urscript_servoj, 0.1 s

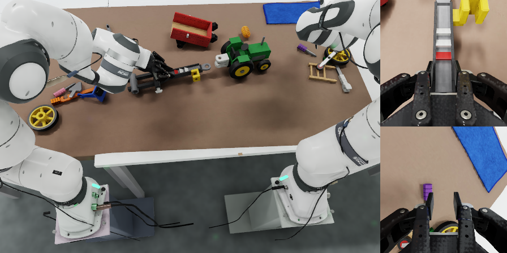R joints 5 -3 -17 -144 12 173 -74, 576 -535 124, 52 -6 -85, 67 -59 45, 33. L joints -24 6 -16 -137 -84 151 123, 444 59 50, 11 -69 -71, -99 -16 0, 33. Camera -235 17 914, 44 -3 -90, -6 -100 0
servoj([0.0856, -0.0570, -0.2897, -2.5125, 0.2063, 3.0220, -1.2978]) # right
rq_move(159) # right
servoj([-0.4220, 0.1131, -0.2757, -2.3914, -1.4709, 2.6339, 2.1384]) # left
rq_move(159) # left

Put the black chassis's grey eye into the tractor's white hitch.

rq_move(157) # right
servoj([-0.4287, 0.1171, -0.2867, -2.3722, -1.5280, 2.6396, 2.1471]) # left
rq_move(254) # left
